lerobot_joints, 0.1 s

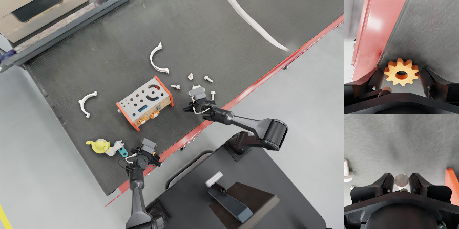R joints 22 83 -43 -31 37 66, 309 -240 59, 46 -16 -88, 39 92 4, 25. L joints -19 92 -46 -22 36 58, 260 115 15, 13 -30 -95, 91 41 0, 55. Camera 165 47 1021, 18 -15 -97, -64 -77 1
{"right_j1.pos": 21.9, "right_j2.pos": 83.2, "right_j3.pos": -43.4, "right_j4.pos": -31.1, "right_j5.pos": 36.7, "right_j6.pos": 65.8, "right_grip.pos": 29, "left_j1.pos": -19.2, "left_j2.pos": 91.8, "left_j3.pos": -45.9, "left_j4.pos": -21.8, "left_j5.pos": 36.2, "left_j6.pos": 58.4, "left_grip.pos": 64}

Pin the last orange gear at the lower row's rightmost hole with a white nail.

{"right_j1.pos": 22.2, "right_j2.pos": 75.4, "right_j3.pos": -34.8, "right_j4.pos": -36.6, "right_j5.pos": 27.6, "right_j6.pos": 60.3, "right_grip.pos": 1, "left_j1.pos": -18.9, "left_j2.pos": 91.4, "left_j3.pos": -46.1, "left_j4.pos": -21.6, "left_j5.pos": 36.8, "left_j6.pos": 58.3, "left_grip.pos": 16}
